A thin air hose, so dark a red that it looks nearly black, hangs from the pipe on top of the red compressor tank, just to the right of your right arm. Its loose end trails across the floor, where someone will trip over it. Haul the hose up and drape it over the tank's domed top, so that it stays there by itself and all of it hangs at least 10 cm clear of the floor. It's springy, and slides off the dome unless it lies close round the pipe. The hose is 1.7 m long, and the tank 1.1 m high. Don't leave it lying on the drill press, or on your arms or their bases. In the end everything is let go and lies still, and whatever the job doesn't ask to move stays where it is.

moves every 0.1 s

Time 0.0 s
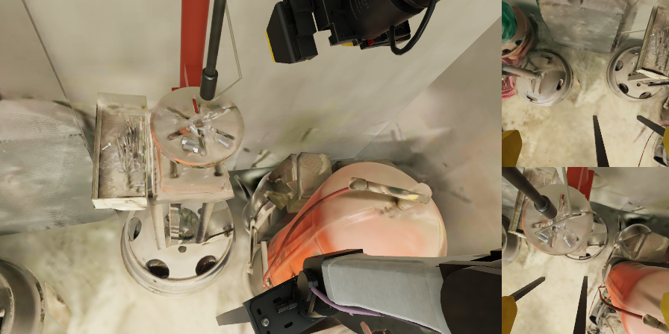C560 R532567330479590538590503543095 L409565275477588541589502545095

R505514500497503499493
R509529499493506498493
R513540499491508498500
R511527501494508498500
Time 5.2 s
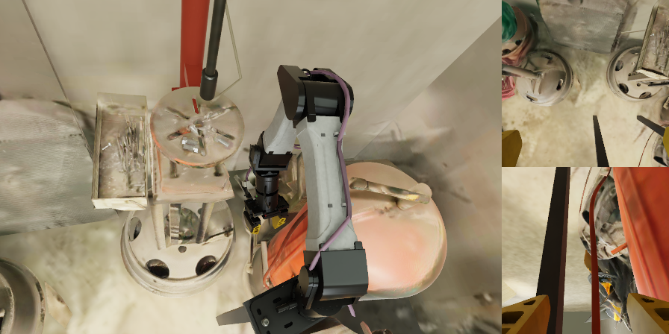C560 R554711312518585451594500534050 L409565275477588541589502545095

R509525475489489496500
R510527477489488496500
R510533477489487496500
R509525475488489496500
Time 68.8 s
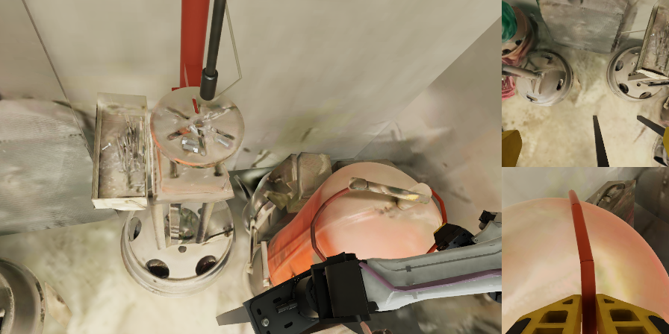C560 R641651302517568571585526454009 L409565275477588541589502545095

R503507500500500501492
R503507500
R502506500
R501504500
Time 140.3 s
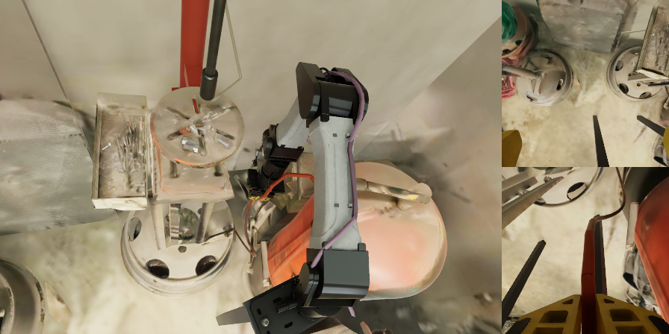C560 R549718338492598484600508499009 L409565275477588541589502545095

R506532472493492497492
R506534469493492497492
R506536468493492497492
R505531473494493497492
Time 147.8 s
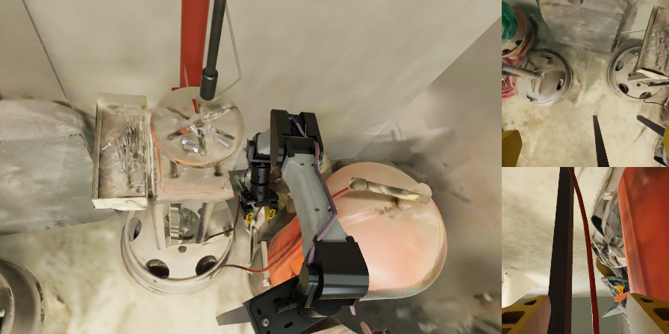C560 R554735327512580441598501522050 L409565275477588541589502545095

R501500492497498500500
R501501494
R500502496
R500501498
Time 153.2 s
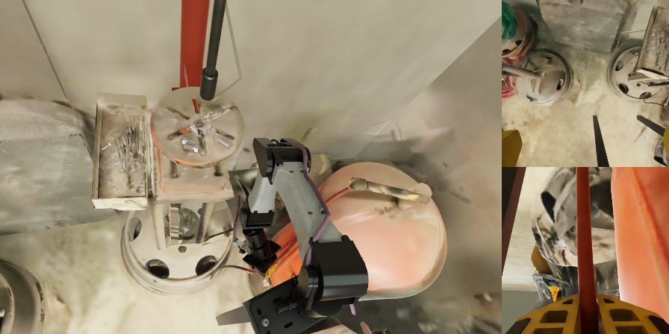C560 R566750290542577453573501568009 L409565275477588541589502545095

R502498500499500499492
R501498500
hold
hold
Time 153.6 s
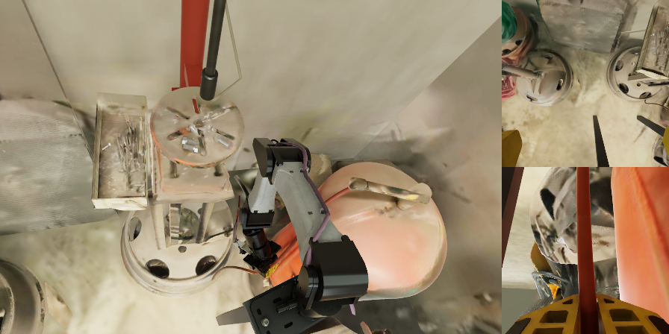C560 R567749289543576452573501568009 L409565275477588541589502545095

hold
hold
hold
R494485512505507503492
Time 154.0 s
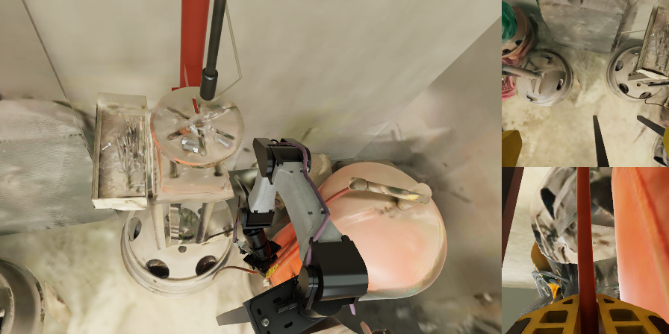C560 R567749289543576452573502568009 L409565275477588541589502545095

R488470522509513506492
R482457534513518508492
R476457551519521510492
R474460558522522510492
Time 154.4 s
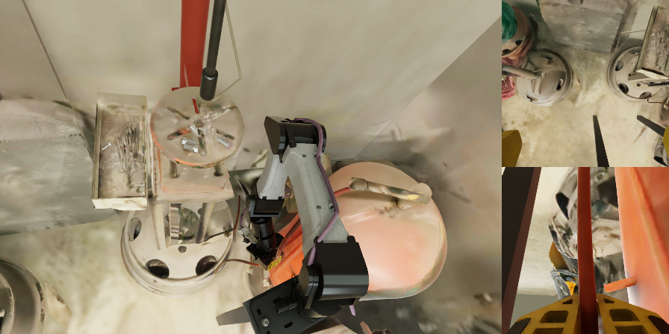C560 R564735295532581451582501557009 L409565275477588541589502545095

R474459552521523510492
R476455543518522510492
R477451538516522510492
R478446538516520509492
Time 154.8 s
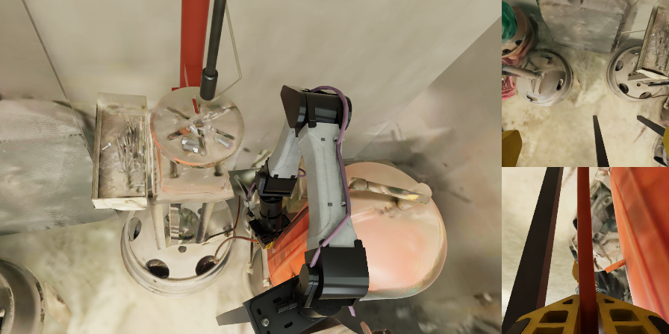C560 R559719305518589459592500540009 L409565275477588541589502545095

R480442540516519508492
R481438539516517507492
R483435536515516506492
R484433531513516506492
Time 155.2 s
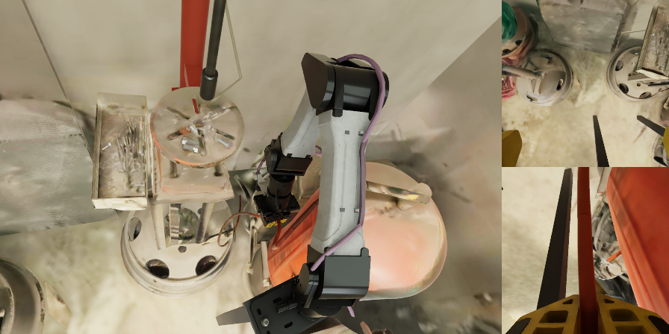C560 R555699316510595471597498526009 L409565275477588541589502545095

R485432528511515506492
R485431524510515506492
R486430522509515505492
R486429518509515505492
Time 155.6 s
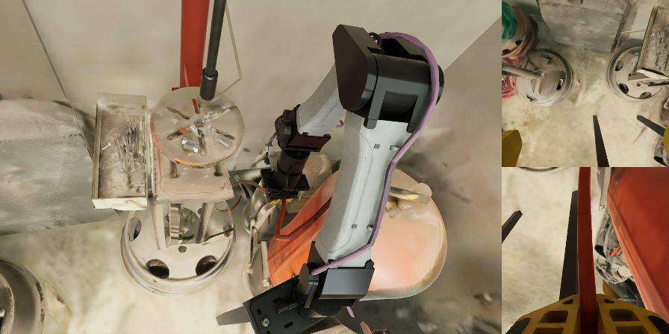C560 R553678324504598481599499513009 L409565275477588541589502545095

R487429514509515504492
R488429508510514504492
R490429505511513503492
R493430502513511503492
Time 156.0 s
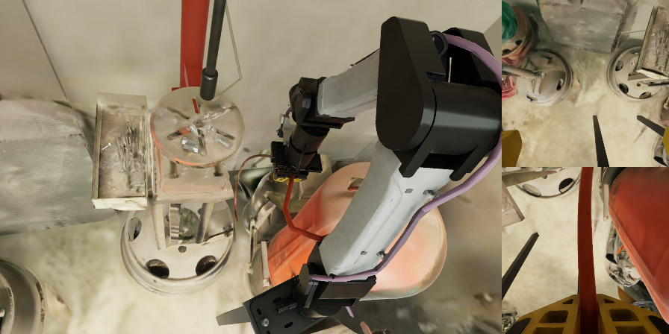C560 R551656328501600493600499499009 L409565275477588541589502545095

R495432502516509503492
R497434500519507504492
R500436501521505504492
R501436502524504504492
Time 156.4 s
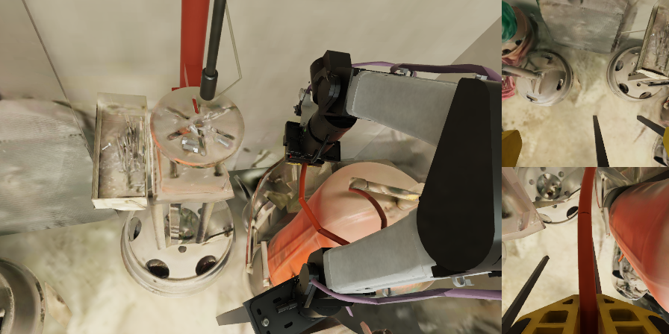C560 R551634329499599513600502493009 L409565275477588541589502545095

R502438502524504504492
R502439500525504505492
R502440500525504505492
R500460501518502504492
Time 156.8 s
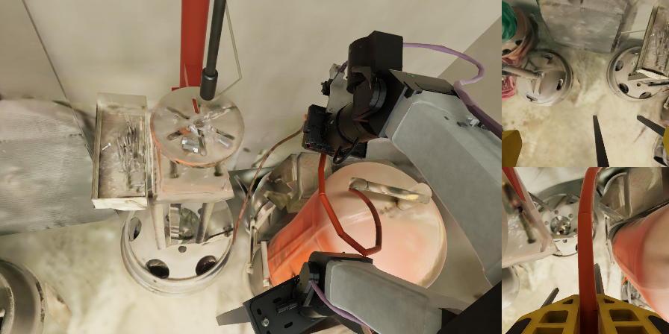C560 R553615328498593536599507489009 L409565275477588541589502545095

R498478503510501503492
R497492506505500503492
R498493511506500502492
R498490514508500502492
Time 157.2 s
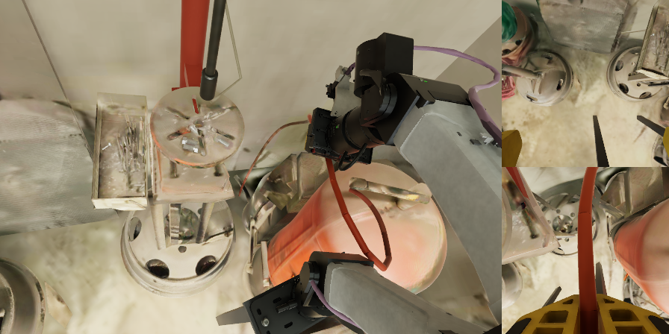C560 R553614325497594535599508489009 L409565275477588541589502545095

R498489515509500502492
R498489515509500501492
R499490515509500501492
R500490513508500500492
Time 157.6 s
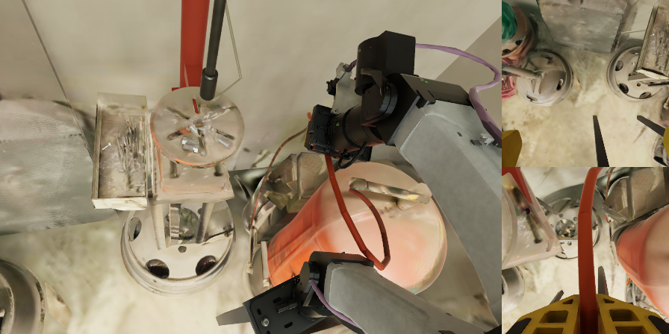C560 R552613327496592538599509489009 L409565275477588541589502545095

R500492509506500500492
R500495506504500500492
R500497503
hold
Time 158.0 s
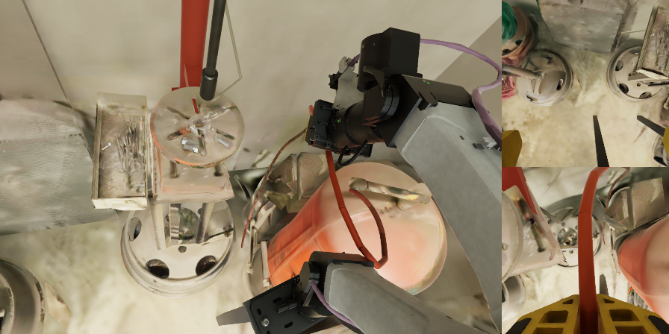C560 R552612329496590543599510489009 L409565275477588541589502545095

hold
hold
hold
hold
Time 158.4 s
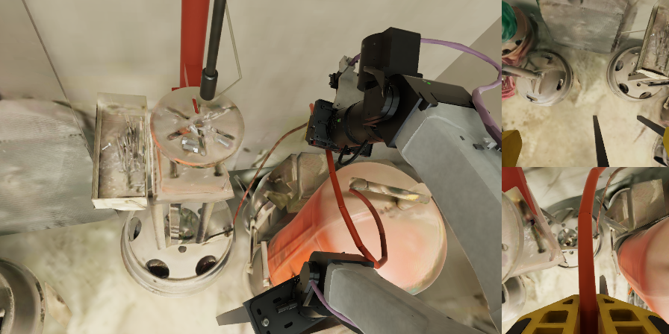C560 R552612329496590543599510489009 L409565275477588541589502545095

hold
hold
hold
hold
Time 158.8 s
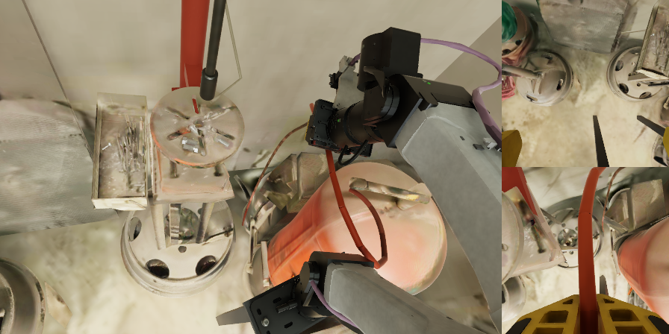C560 R552612329496590543599510490009 L409565275477588541589502545095

hold
hold
hold
hold
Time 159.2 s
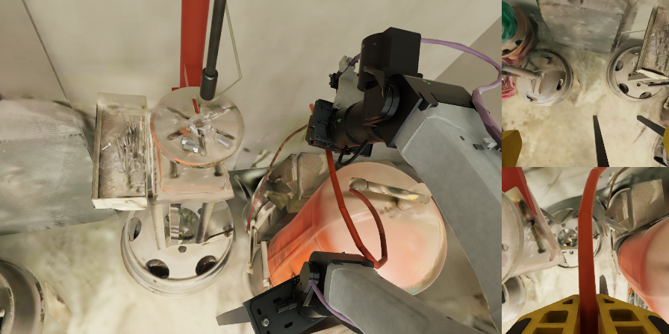C560 R552612329496590543599510489009 L409565275477588541589502545095

hold
hold
hold
hold
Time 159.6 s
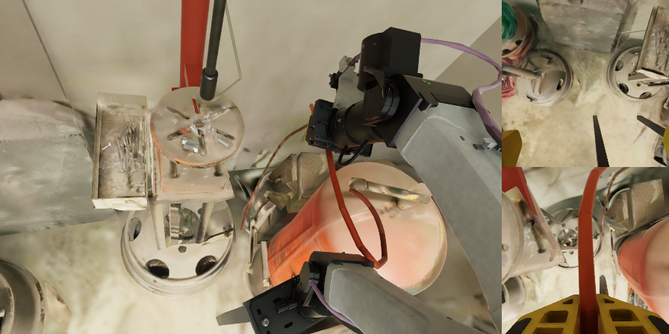C560 R552612329496590543599510489009 L409565275477588541589502545095

hold
hold
hold
hold
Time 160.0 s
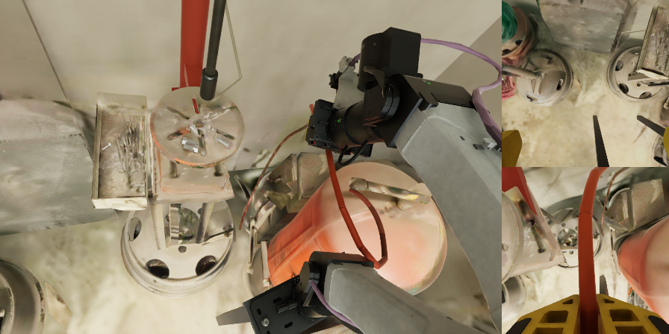C560 R552612329496590543599510489009 L409565275477588541589502545095

hold
hold
hold
hold
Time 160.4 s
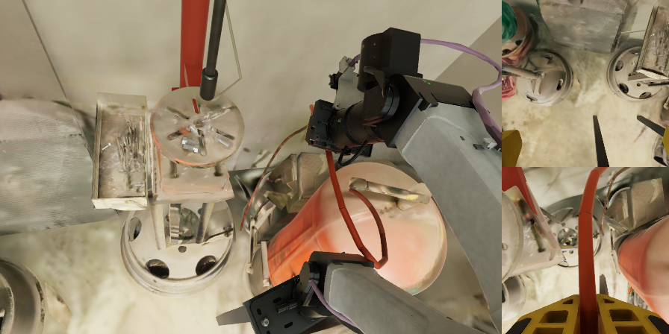C560 R552612328496590543599510489009 L409565275477588541589502545095

hold
hold
hold
R508495494496500502493
R516491487493501504492
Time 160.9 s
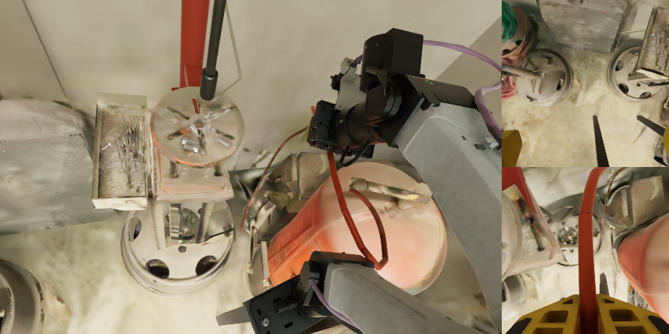C560 R554611327495591541599511487009 L409565275477588541589502545095

R523486484493500506492
R523486484493498506493
R523490484495496506492
R523492486496495505492
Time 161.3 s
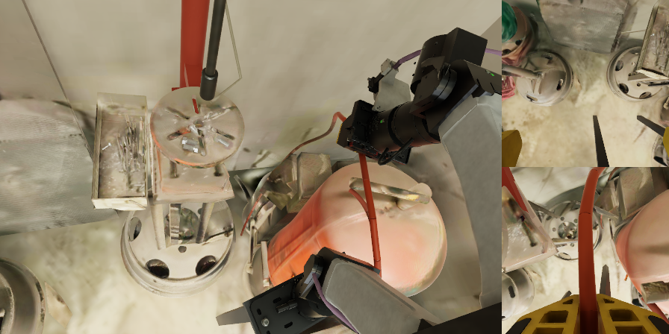C560 R565606323493592538597515481009 L409565275477588541589502545095

R525493490500495505492
R526492495503495504492
R527493499505494503492
R528493502507494502492
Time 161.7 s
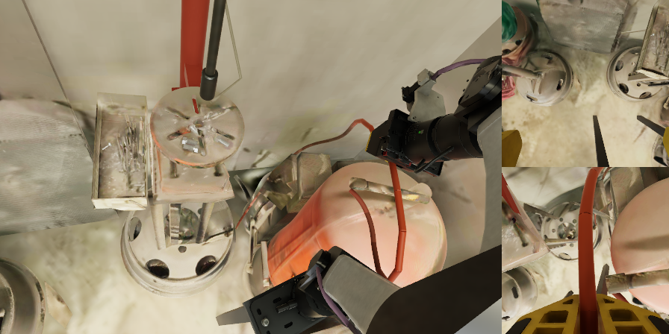C560 R576604320491591540596518478009 L409565275477588541589502545095

R529494505508494501492
R530494507510495500492
R519494509508495499492
R519494512509495498492
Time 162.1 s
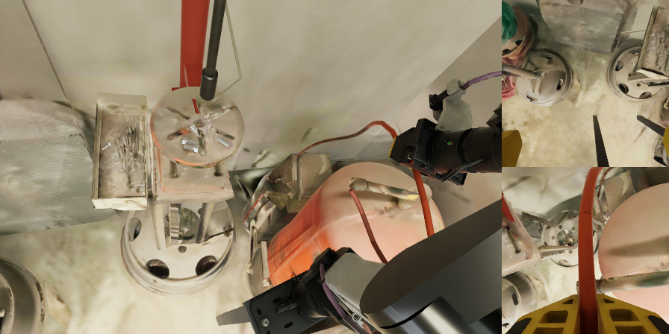C560 R584604319491589544596520479009 L409565275477588541589502545095

R519494513509496498492
R522494513510497498492
R518494513509497498492
R514493513509497498492
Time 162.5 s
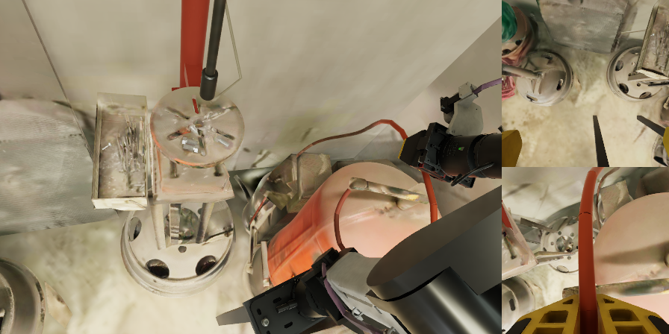C560 R589605319491587548596521480009 L409565275477588541589502545095

R514492514508497498492
R514493513508498498492
R514493513508498498492
R514493513508498498492
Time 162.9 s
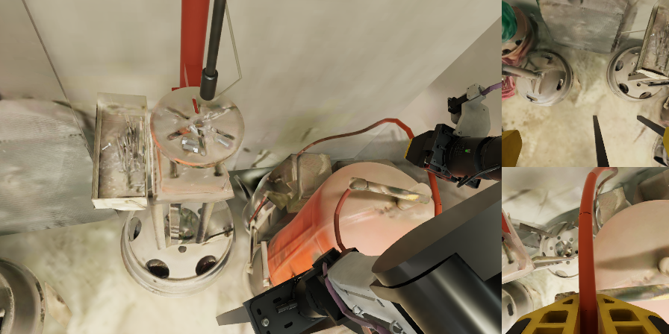C560 R592604320492586551596521480009 L409565275477588541589502545095

R514493513508498498492
R514493513508498498492
R511493512507498498492
R508493512506497498492
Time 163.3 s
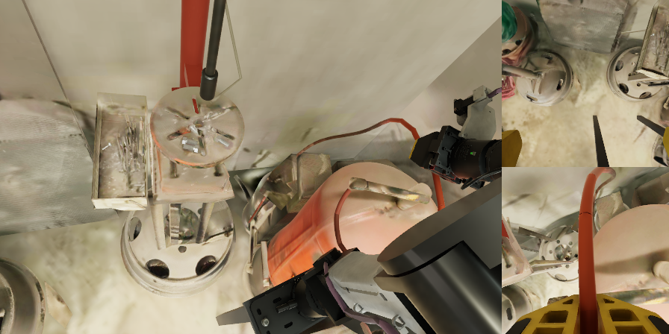C560 R595605320492585553596521480009 L409565275477588541589502545095

R506493512506497498492
R506493512506497498492
R505493511505498498492
R505493511505498499492
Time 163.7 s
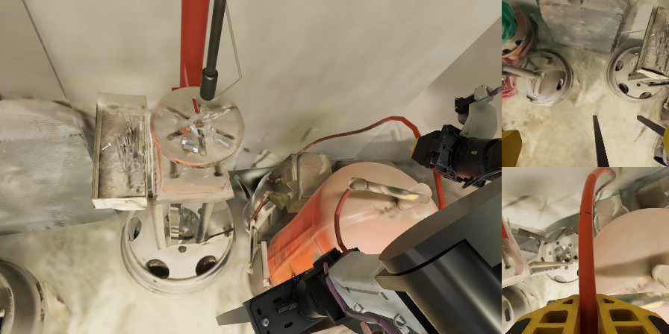C560 R595604321493584554596521481009 L409565275477588541589502545095

R504494509504498499492
R503496507503499499492
R500498504
hold
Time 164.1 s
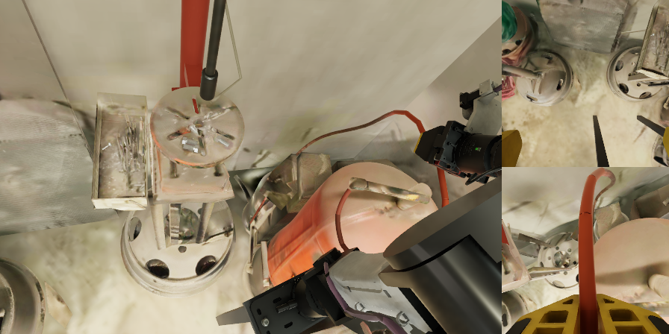C560 R596603323493582556596520483009 L409565275477588541589502545095

hold
hold
hold
R502500488497496500492
R505498477495492499492
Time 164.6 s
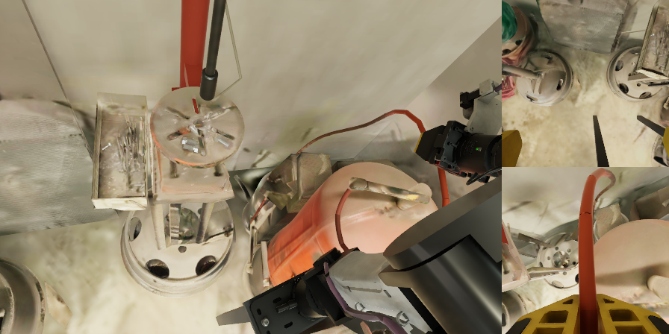C560 R597602322493582556597519484009 L409565275477588541589502545095

R508498468493488499492
R506500463491485499492
R503503465491484501492
R500504469492485502492
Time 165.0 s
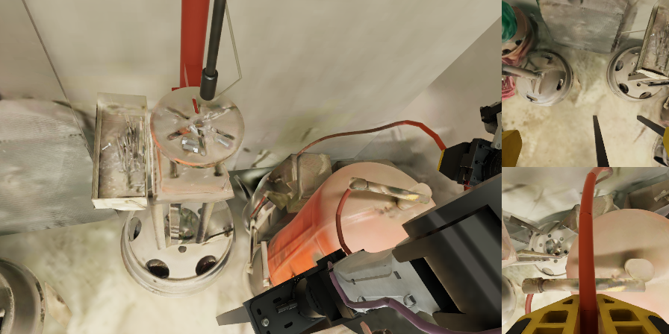C560 R603601313491585552599515492009 L409565275477588541589502545095

R499505473493487502492
R495505480495490502492
R495504483495492502492
R496504484495493503492
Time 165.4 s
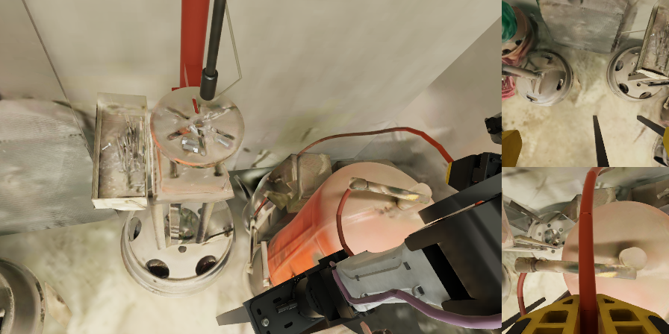C560 R605601309488586549599514501009 L409565275477588541589502545095

R499504484495495503492
R499505484495495503492
R497504485496496503492
R498504485496496503492
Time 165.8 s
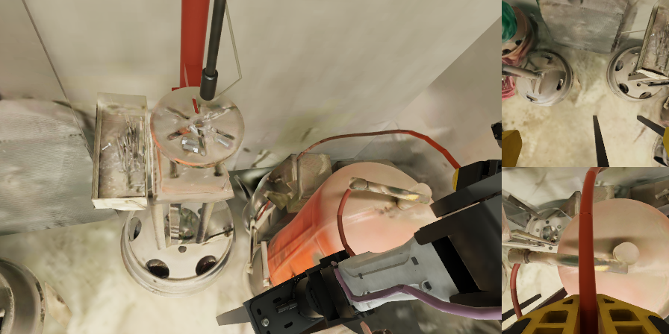C560 R607601306487586549599512504009 L409565275477588541589502545095

R498504485495496503492
R496504488495497504492
R494504490496497504492
R492504491496498504492
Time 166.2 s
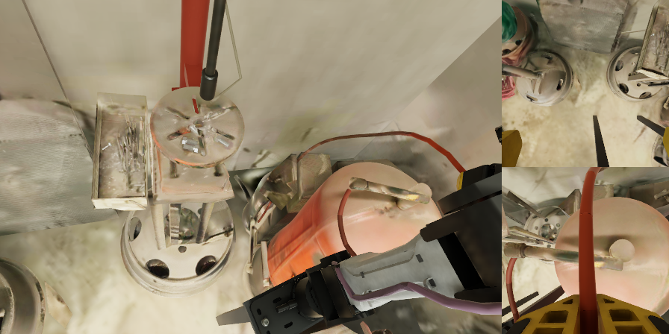C560 R609601305487586548599511506009 L409565275477588541589502545095

R492505491495499504492
R492505492495499504492
R492505492495499504492
R493504492496500504492
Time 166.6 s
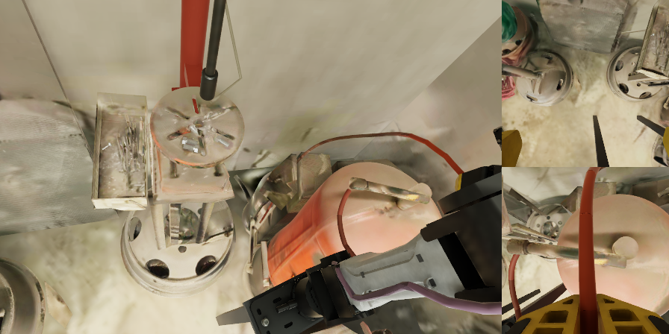C560 R608601304485587547599513507009 L409565275477588541589502545095

R495503494497500503492
R497502496
R498502498
hold
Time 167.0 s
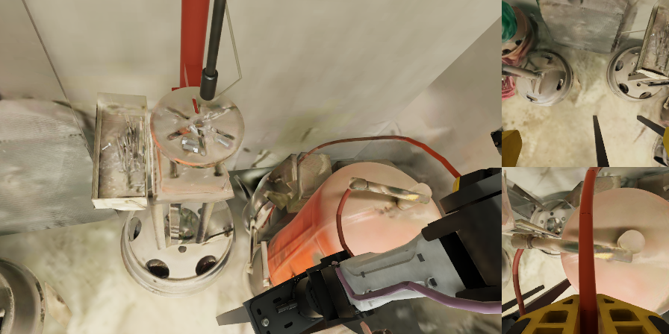C560 R607602303484588545599515507009 L409565275477588541589502545095

hold
hold
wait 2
R515502499503501501492
R529504498506502501492
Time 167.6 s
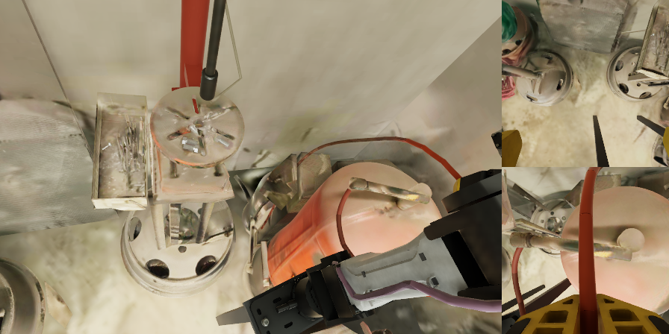C560 R608602302483588545598516506009 L409565275477588541589502545095

R530503499507502500492
R533501503510502499492
R537499506513502498492
R532497507512501497492
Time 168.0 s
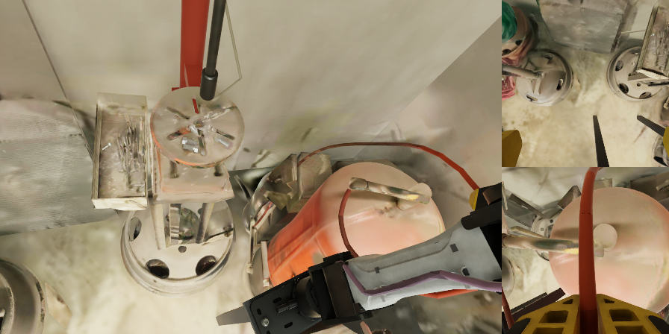C560 R619605300482584551598519502009 L409565275477588541589502545095

R534502509513502497492
R535503512515503497492
R530500512514503497492
R531503512515504497492
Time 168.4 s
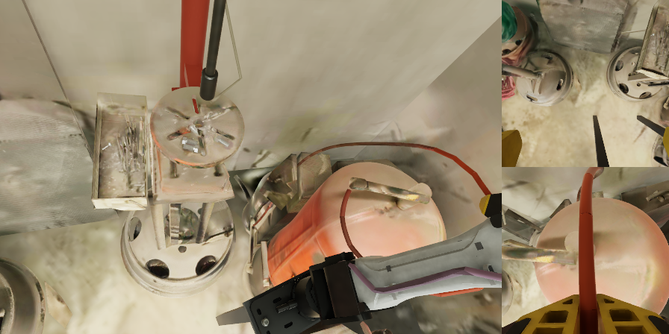C560 R627609301483580558598521500009 L409565275477588541589502545095

R528502514515504497492
R530502515516505496492
R524500513513504496492
R522498512512504496492
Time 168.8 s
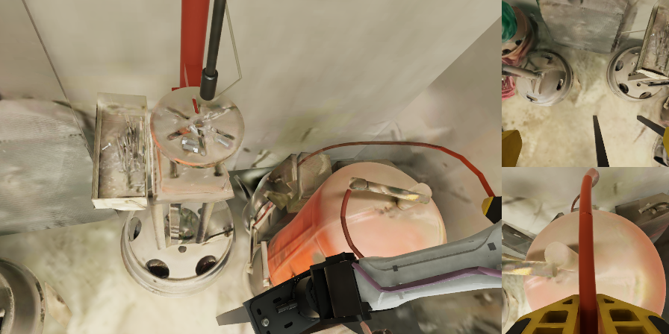C560 R632613302485574565598521499009 L409565275477588541589502545095

R520497512512504497492
R520498512512504498492
R519498511511504498492
R518496511510504498492
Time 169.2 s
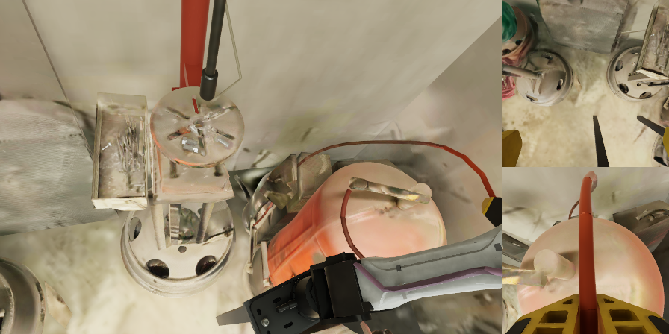C560 R635615304486571569597522497009 L409565275477588541589502545095

R518494510510504497492
R518494510510504497492
R517495509510504497492
R515494509509503497492
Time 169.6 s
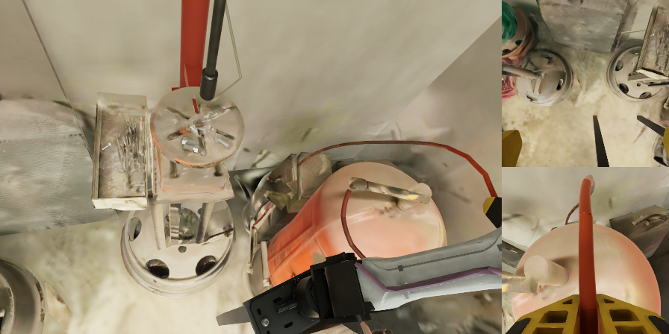C560 R637616305488568572597522496009 L409565275477588541589502545095

R512493508508502498492
R510492507507502498492
R509491507507502498492
R509491507507502498492
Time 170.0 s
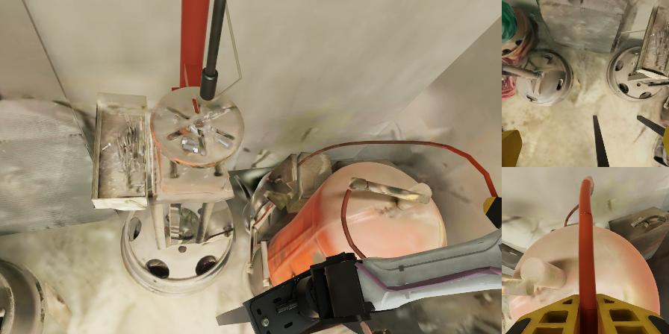C560 R638616305488567573597522495009 L409565275477588541589502545095

R509491507507501497492
R508492506506501498492
R505494504504501498492
R503497502
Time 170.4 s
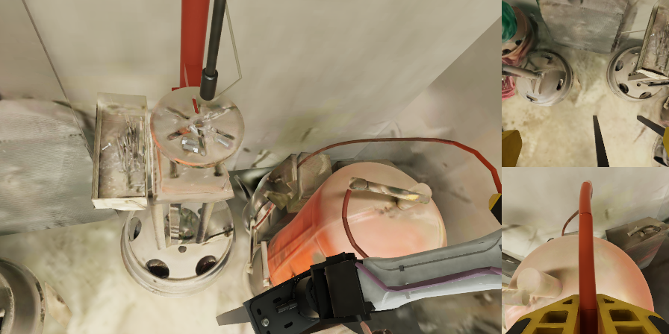C560 R640614306490564576598521495009 L409565275477588541589502545095

hold
hold
hold
hold
hold
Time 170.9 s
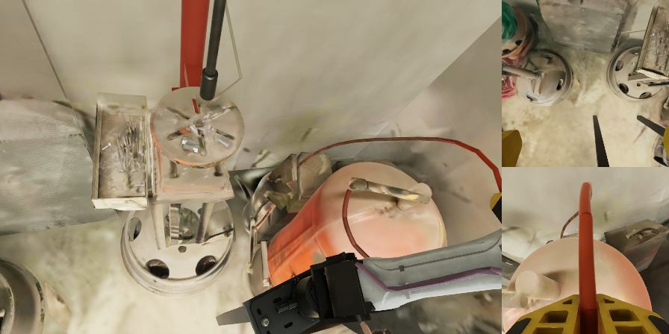C560 R641614307491563577598520495009 L409565275477588541589502545095

R496515497503503500492
R494529494506506500492
R493535493507507501492
R494534492508507498492
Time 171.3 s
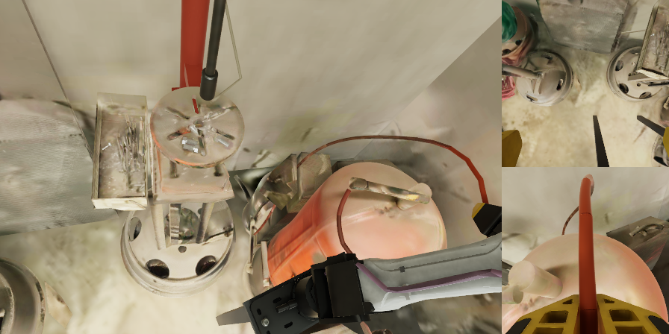C560 R638623304494559580597524490009 L409565275477588541589502545095

R497533492509507496492
R495531493508507497492
R492532490507507497492
R489534489506506497492
